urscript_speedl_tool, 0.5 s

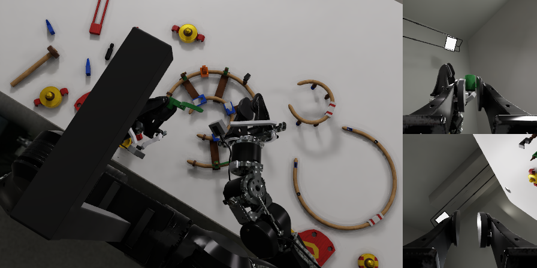R 104 922 267, 10 18 98, -68 73 -6, 26. L -70 950 266, 82 -50 29, -56 -80 22, 16. Camera 1193, 0 98 21, 100 0 0

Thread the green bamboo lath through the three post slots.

speedl(in_tool([0.063, 0.016, 0.048, -0.42, 1.17, 0.59]), a=5) # right
rq_move(176) # right
speedl(in_tool([0.006, -0.029, -0.063, 0.06, 1.14, -0.79]), a=5) # left
rq_move(255) # left
